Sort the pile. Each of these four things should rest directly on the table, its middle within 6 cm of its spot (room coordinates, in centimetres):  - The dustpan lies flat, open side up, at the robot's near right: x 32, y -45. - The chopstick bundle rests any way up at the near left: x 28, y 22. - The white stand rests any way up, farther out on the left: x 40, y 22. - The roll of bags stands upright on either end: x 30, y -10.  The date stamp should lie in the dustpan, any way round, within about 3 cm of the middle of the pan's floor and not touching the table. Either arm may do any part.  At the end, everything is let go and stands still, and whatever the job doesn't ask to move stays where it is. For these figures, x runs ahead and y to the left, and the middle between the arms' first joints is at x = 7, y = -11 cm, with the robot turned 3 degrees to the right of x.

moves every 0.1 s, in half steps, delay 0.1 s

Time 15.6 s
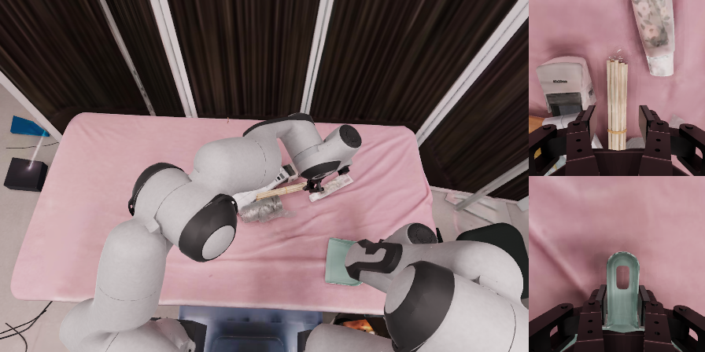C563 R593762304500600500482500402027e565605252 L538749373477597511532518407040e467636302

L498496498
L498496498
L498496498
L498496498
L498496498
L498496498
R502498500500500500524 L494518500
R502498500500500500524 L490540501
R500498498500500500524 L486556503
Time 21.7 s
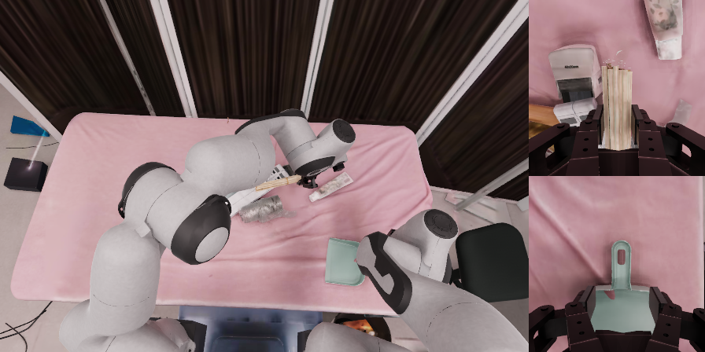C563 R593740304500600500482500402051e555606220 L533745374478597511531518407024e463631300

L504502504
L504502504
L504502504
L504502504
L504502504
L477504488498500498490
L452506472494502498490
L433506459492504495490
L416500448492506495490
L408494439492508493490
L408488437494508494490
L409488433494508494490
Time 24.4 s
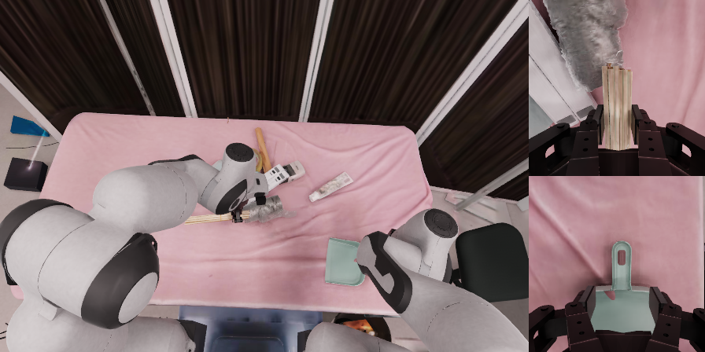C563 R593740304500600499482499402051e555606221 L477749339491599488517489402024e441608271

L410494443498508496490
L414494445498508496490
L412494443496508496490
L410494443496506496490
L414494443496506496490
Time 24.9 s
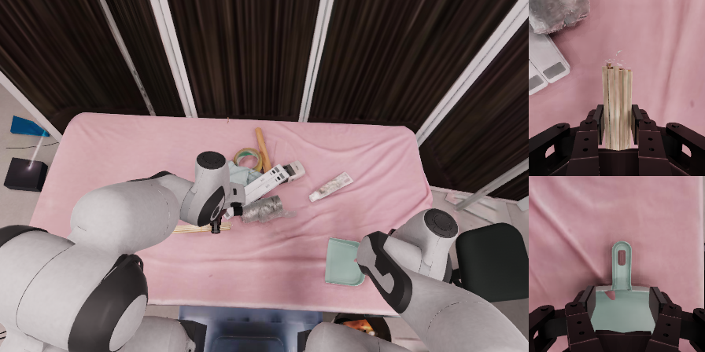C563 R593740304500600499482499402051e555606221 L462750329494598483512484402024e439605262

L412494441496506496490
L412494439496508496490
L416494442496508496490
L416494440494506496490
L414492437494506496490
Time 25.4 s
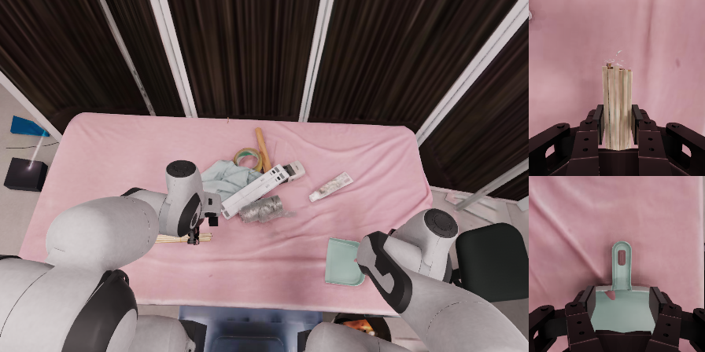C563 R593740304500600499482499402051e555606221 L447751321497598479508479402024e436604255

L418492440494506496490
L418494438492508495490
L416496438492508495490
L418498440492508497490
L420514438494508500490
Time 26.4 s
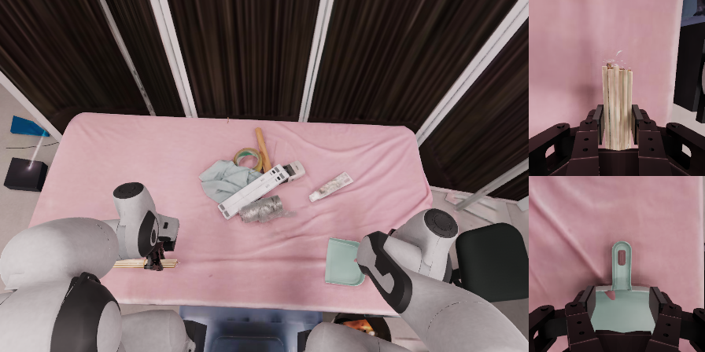C563 R593740304500600499482499402051e555606221 L422757301502596471501471404024e432604251

L486560471498506502490
L493546485498506502490
L494536494
L494524498
L492516499
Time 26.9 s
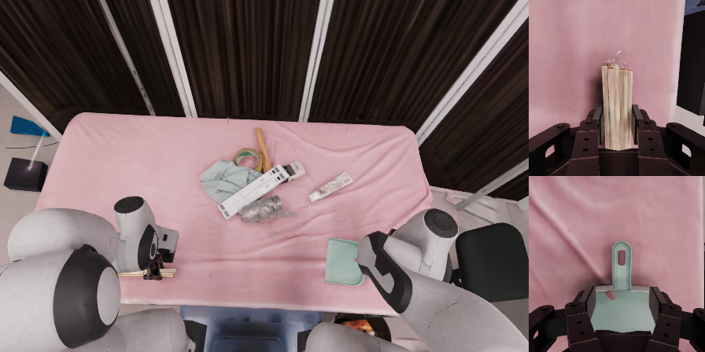C563 R593740304500600499482499402051e555606221 L422764297502595470499470405024e430604258

L492510501
L492506503
L492506503500502504514
L492506503500502504514
L494506504500500502514
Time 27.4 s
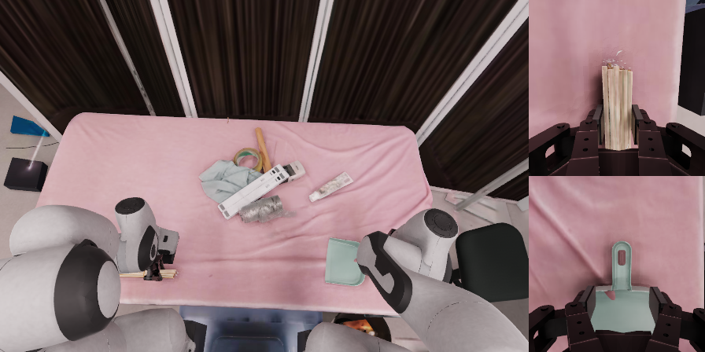C563 R593740304500600499482499402051e555606221 L421765297501595470499470405029e430605260

L496506502500498502509
L498504502
hold
hold
hold
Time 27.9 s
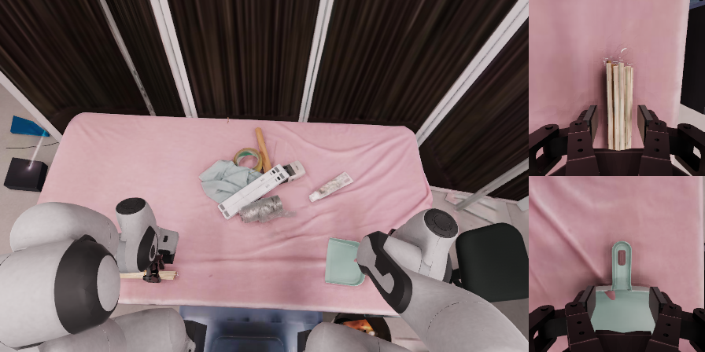C563 R593740304500600499482499402051e555606221 L421765297500595470500470405038e430605261

hold
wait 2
L501456508
L501414518
L511378535
L528354550
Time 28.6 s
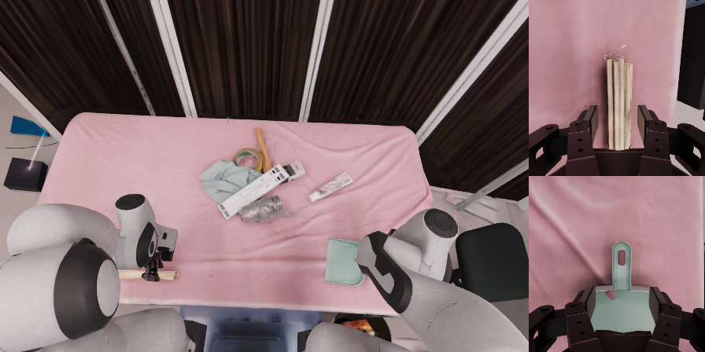C563 R593740304500600499482499402051e555606221 L419760299499594467501467406038e431605256

L554372558510496497505
L574402558514490495505
L582436550515486493505
L589464547511482493500
L593480547509482493500
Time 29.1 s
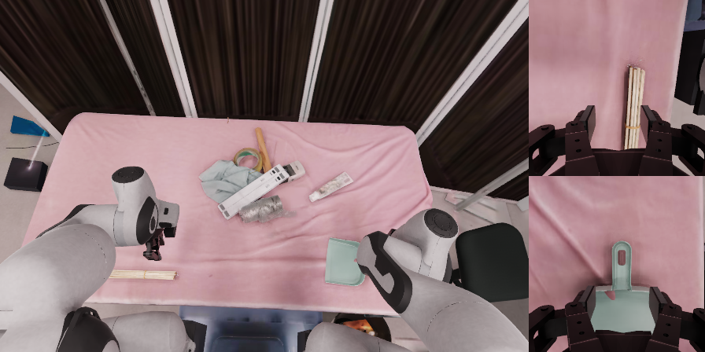C563 R593740304500600499482499402051e555606221 L427743312501597475507475403043e435604240

L594488551506482494500
L596494557506482494508
L598500561507482492508
L596504563507482492507
L596504563507482492500
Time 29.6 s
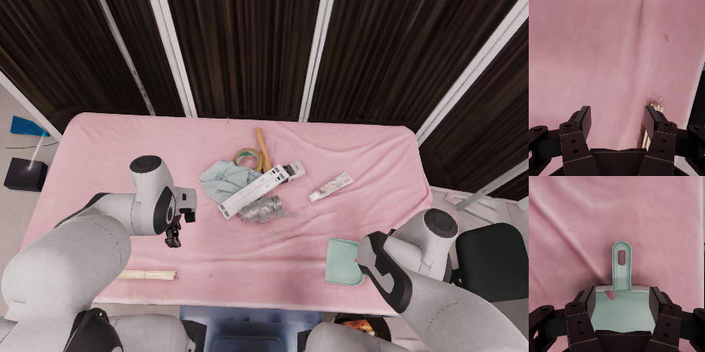C563 R593740304500600499482499402051e555606221 L441741323503598482518481403051e435604243

L598504563507482492500
L596502561507482492500
L598502561507480492508
L598500561507480492508
L596500561507482492508
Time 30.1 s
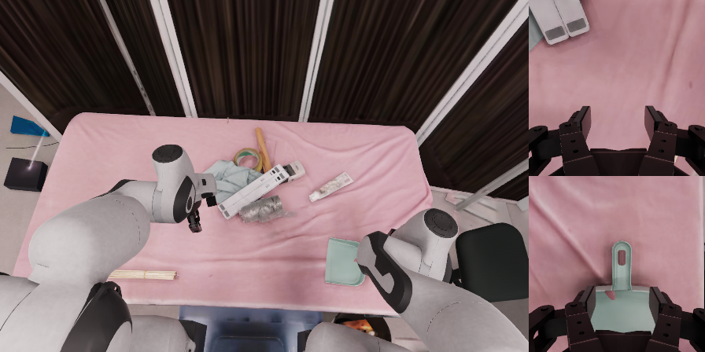C563 R593740304500600499482499402051e555606221 L454741335506599488529487405058e436604253

L598500561509482493505
L598500561509482493500
L596500559507482492500
L596498559507482492500
L594498561507482492500
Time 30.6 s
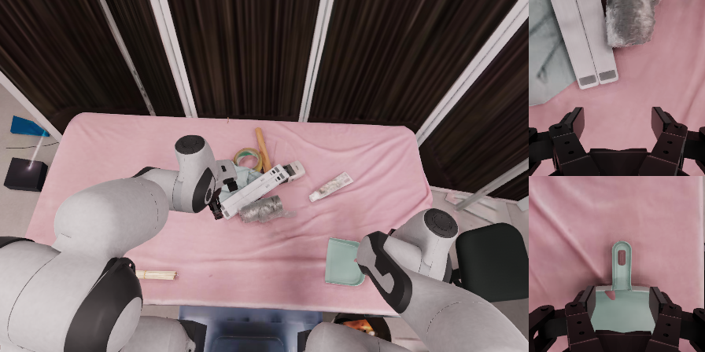C563 R593740304500600499482499402051e555606221 L469741347508600495540493409063e438606263

L590498563508482495500
L588498563508484497508
L590498563508484497508
L588498563508484497507
L590502563508484497504
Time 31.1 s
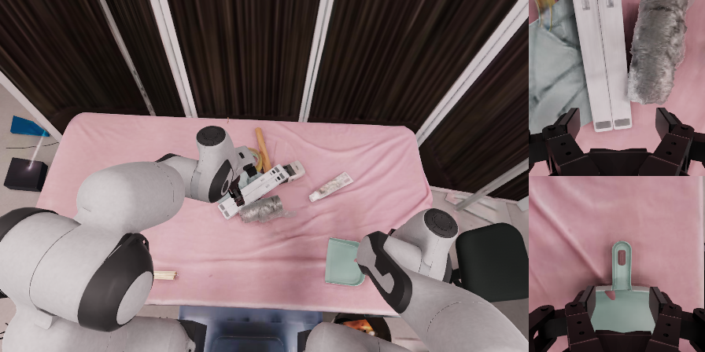C563 R593740304500600499482499402051e555606221 L483741359510599503551497414071e440608273

L588506563508484499500
L584508558508484499500
L567506545506488498500
L555508538504494498500
L546510534
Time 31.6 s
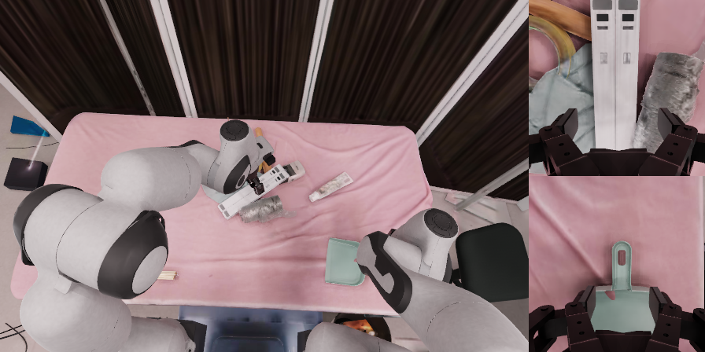C563 R593740304500600499482499402051e555606221 L495743368510599508559501419074e443612283

L540508529
L538506527
L536504523
L533502518
L531500514
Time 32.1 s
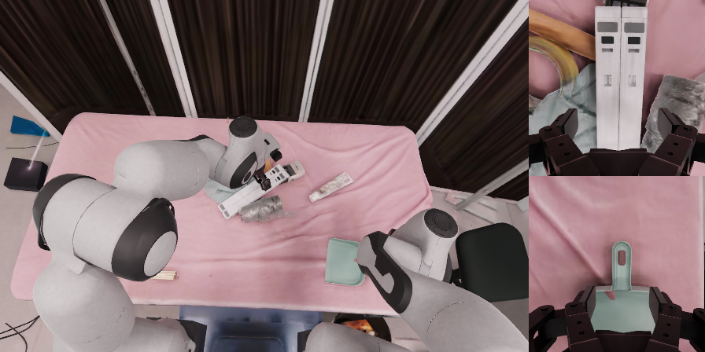C563 R593740304500600499482499402051e555606221 L499746373510599509560501420074e444616288

L529498514
L527498512
L527496512
L521494508
L518492503
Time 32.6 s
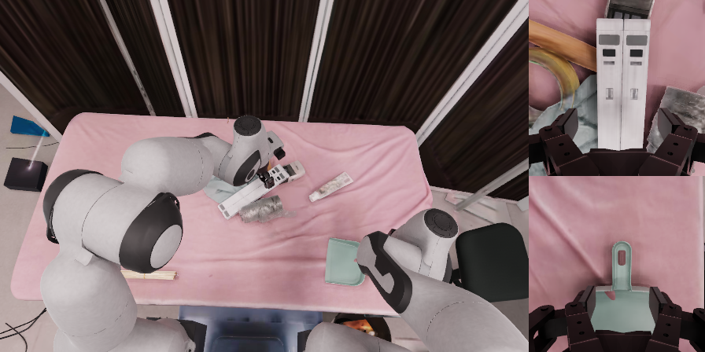C563 R593740304500600499482499402051e555606221 L502747376511599509560501420074e445618291

L516490501
L514490499
L514488499
L512490497
L506492496
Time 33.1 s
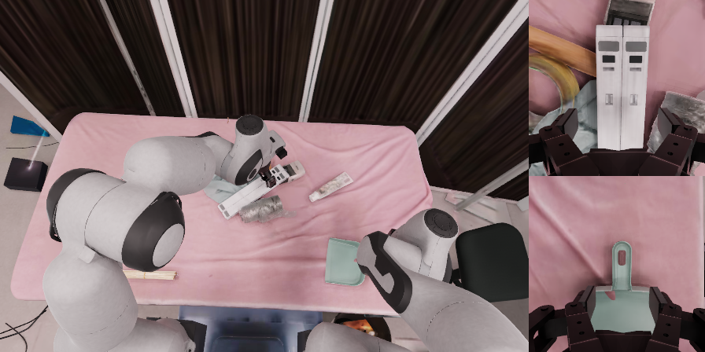C563 R593740304500600499482499402051e555606221 L504747376511599510559501419074e446618291

L500494496
L496496498
L494496498
L496496498
L498496498
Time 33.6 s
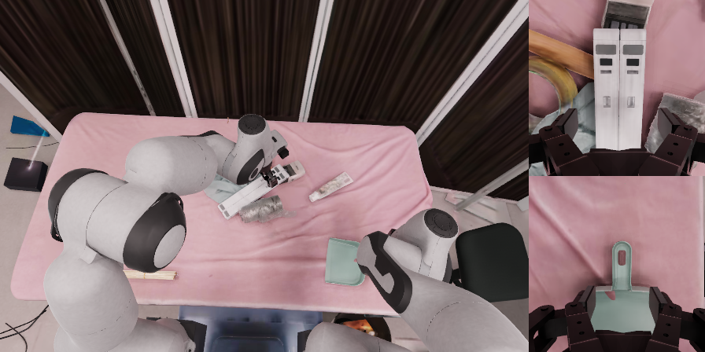C563 R593740304500600499482499402051e555606221 L504747376510599509559501419074e446618291

L498496498
L498496498
L498496498
L498498498
L498498496
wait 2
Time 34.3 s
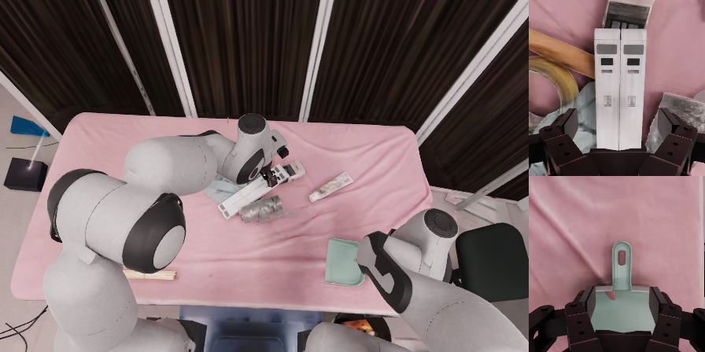C563 R593740304500600499482499402051e555606221 L504746376510599509559501419074e447618292

L500502496
L500502496
L504524498498502498500
L510546501498504498500
L512562503
L516574507
L515576513
L515570517
L515560519
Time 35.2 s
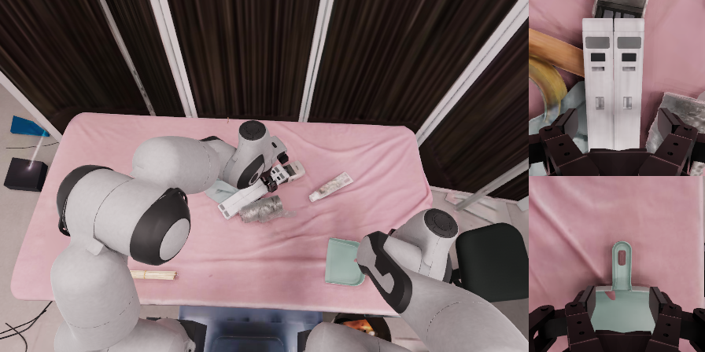C563 R593740304500600499482499402051e555606221 L504755374510599507558500419074e448621295

L514550523
L516540525
L516536525
L516530525
L514526523
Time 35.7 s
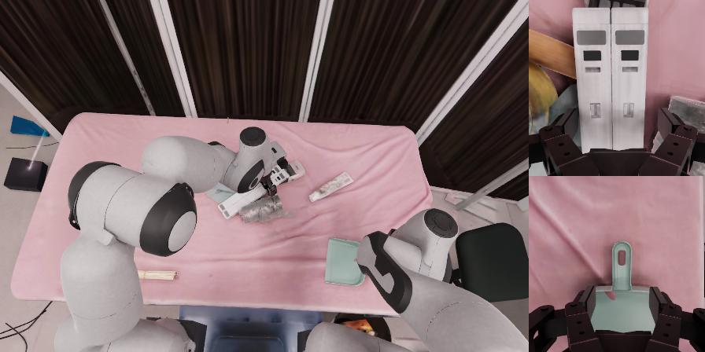C563 R593740304500600499482499402051e555606221 L504761374510599507557500418074e449624299

L514522523
L512520523
L512518521
L512516521
L512516521
L512516521
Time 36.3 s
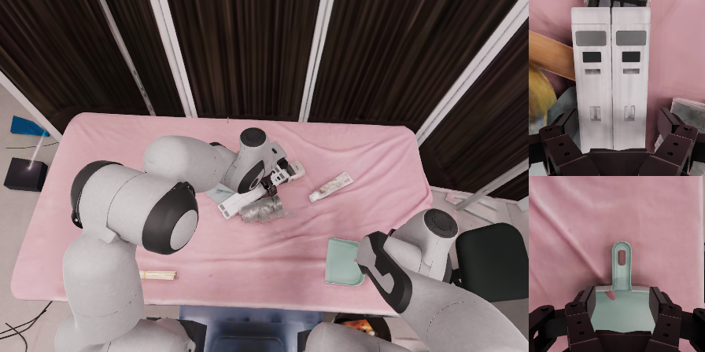C563 R593740304500600499482499402051e555606221 L505762375511599507557500418074e450625300

L513516519504498500460
L509514513502498500460
L506508506502500500460
L502500502500500500460
L498502500500500500460
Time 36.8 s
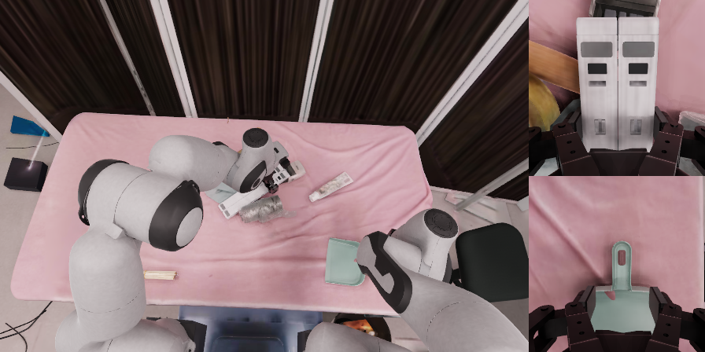C563 R593740304500600499482499402051e555606221 L506763377511599509558501418058e451627301

L498502498500500500460
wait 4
L498488498
L498474498
L498436498
L498398498
L496362496
L497338490
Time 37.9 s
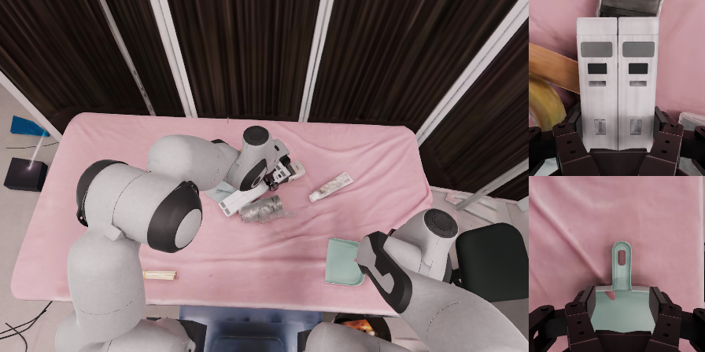C563 R593740304500600499482499402051e555606221 L507758379510599510558502418058e450624299

L495368484
L494410479
L494454477494502498490
L494482475492502497490
L494492477494502498490
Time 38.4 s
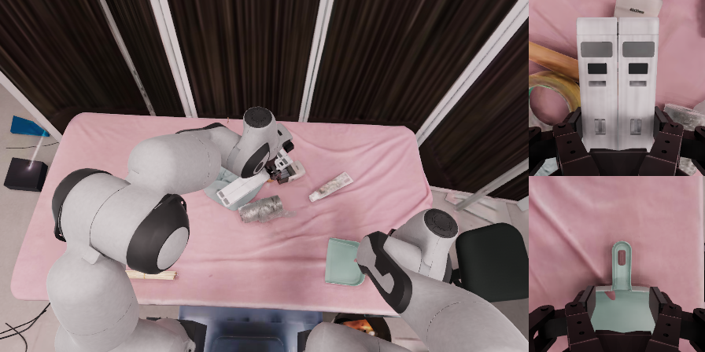C563 R593740304500600499482499402051e555606221 L507742379510599510558502419058e448618291

L493490483
L495488490
L496486494
L498488498
L500494500
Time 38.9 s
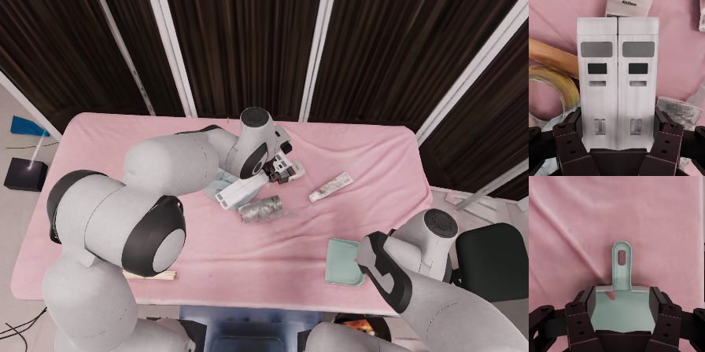C563 R593740304500600499482499402051e555606221 L506741377511599508558501418058e447617290

hold
L502504502
L502506502
L502504502
L502504502
L502504504
L502504504
L502504504
L502504504
L479506488500506500490
L456508475500510502490
L433510461500514502490
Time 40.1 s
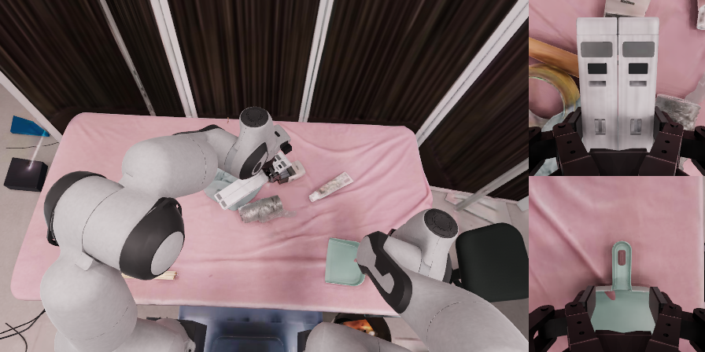C563 R593740304500600499482499402051e555606221 L504742376510599507556500417058e446616288

L417504452502516502490
R482500523500494500500 L414496445502516502490
R466500548500490500500 L414492441504516504490
R449500568500486502505 L416490440504516504490
R438502582500484502505 L418490440504516504490
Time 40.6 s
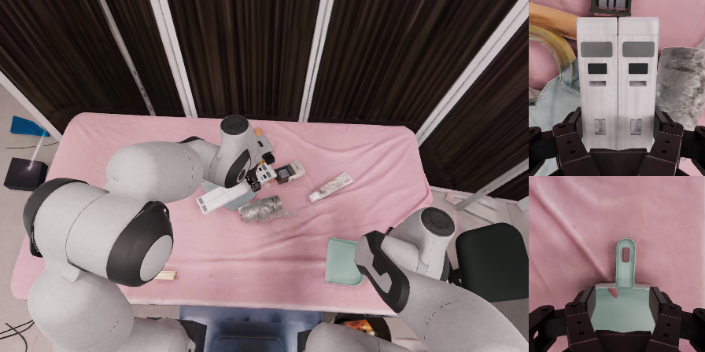C563 R590740308501600501486501401051e555606222 L489745368509599504547500412058e442613284

R437506590498484502507 L420492440504518502490
R441512594496484502500 L418492442504518502490
R443514594494486502500 L418494442506518502490
R443516594492486501500 L418494444506516504490
R443518596492486501505 L418494444506516504490
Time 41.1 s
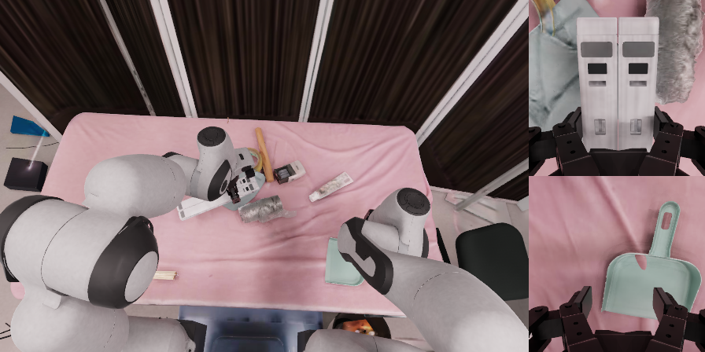C563 R579738321500600503498503400058e558605230 L475746358508600503537499407058e439609275

R441518596494486502505 L418492444504516504490
R441518596494488502506 L418492446504516504490
R441518596494486502500 L416492446506516504490
R439518596494486502500 L416494448506518504490
R439518596494486502500 L416494446506518504490
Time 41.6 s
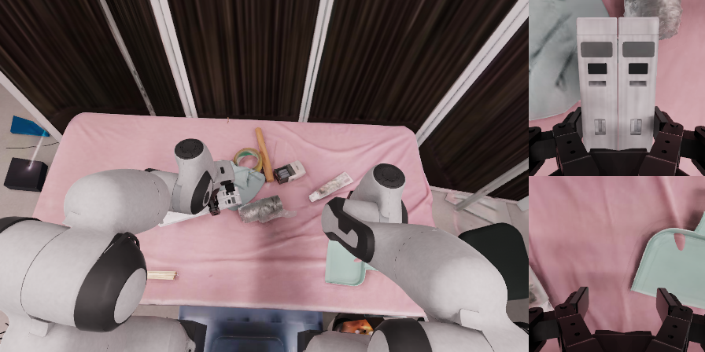C563 R569738336500600502508502400064e558604244 L460748349506600501526499404058e437606268

R437518596494486502505 L416494446506518504490
R437518596494486502505 L418494448506516504490
R437518594494486502507 L418494448506516504490
R437518594492484501500 L420494448506516504490
R437518592492484501505 L420494448506518504490
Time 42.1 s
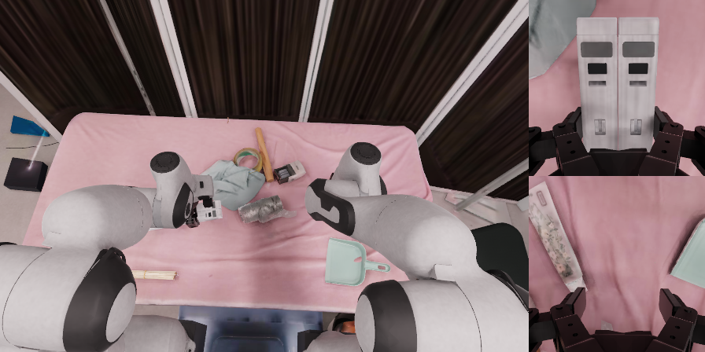C563 R558739351501600504518503402071e556606256 L445749340505600500516499401058e435605260

R437518590490484501500 L418494448506518504490
R435518589490482501505 L418498450506518504490
R435518589492482501500 L418504450506520506490
R435520591492482501500 L423520454506520506490
R437520590492482501500 L431534457503518508490
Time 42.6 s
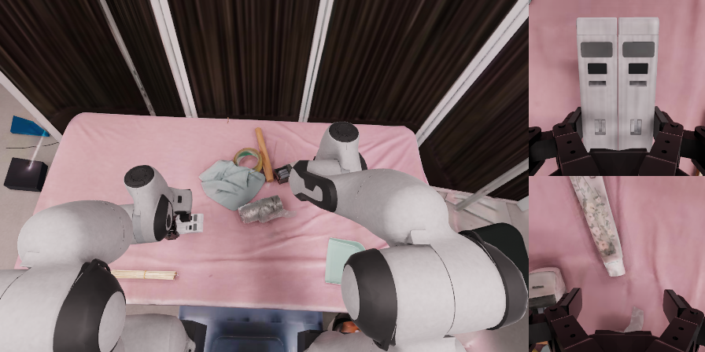C563 R547739366500600504528503404076e554609268 L431751331504600499505499400058e433604256

R437522590490482501500 L446554466504514506490
R437524590492482501500 L460572477504510506490
R455524569492486501500 L477560488502506504490
R457528563492490501506 L488568497
R462530555492492499506 L494566504
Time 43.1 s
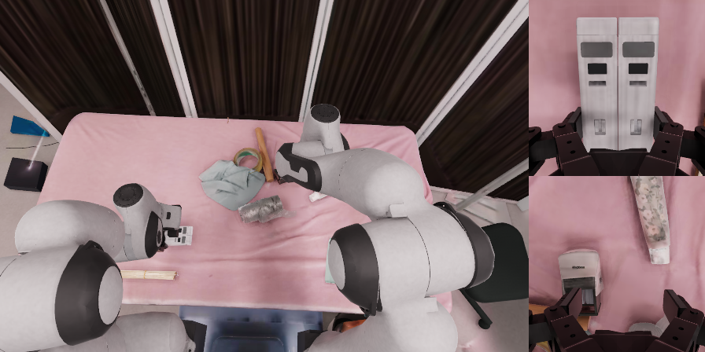C563 R538740379500600503537503407076e552614279 L424760325502600501501501400058e430605262

R462528553492492499505 L495564510
R471526542492494499500 L495548512
R475526538492494499500 L497532514
R480526533492496499500 L497516518
R480526531492498499500 L499506520
